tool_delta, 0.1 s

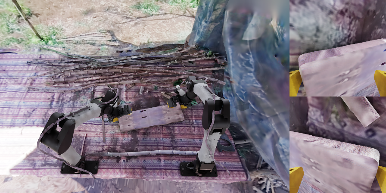R 217 912 461, -46 88 -8, 86 47 19, 94. L -122 916 395, 48 87 13, 84 -50 21, 94. Camera 957, 1 86 51, 100 -1 0

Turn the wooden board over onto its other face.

R494477512514497498500 L479509503494492504499
